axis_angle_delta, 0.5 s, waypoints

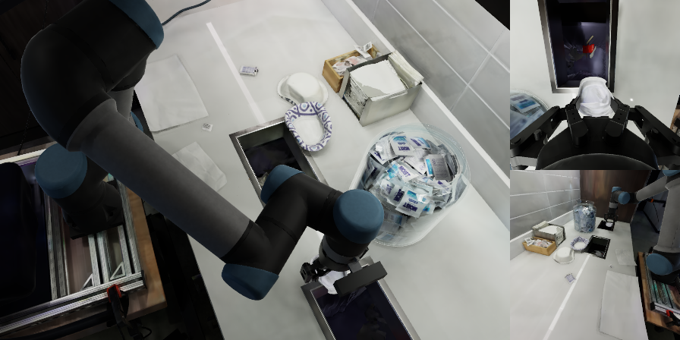R 497 -394 76, 0 0 -100, -100 -6 0, 61. Camera 264 -575 896, 17 49 -85, 94 -33 0

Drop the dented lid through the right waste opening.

position: 4.0 -11.3 -3.6; rotation: 0.12 -0.13 -0.98 0.2; gripper: 4.2
